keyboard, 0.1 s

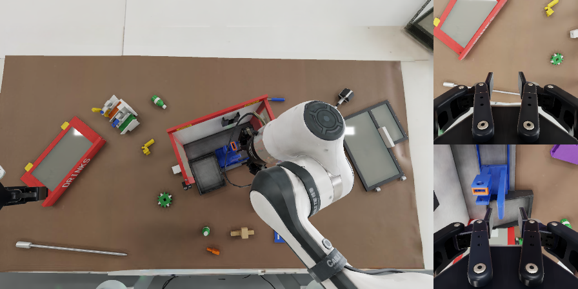R 91 685 65, -23 97 -6, 33 2 -94, 35. L -397 549 -32, 0 100 0, 100 0 6, 38. Camera 890, 2 99 14, 100 -2 0

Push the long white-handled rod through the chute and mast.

L> x1
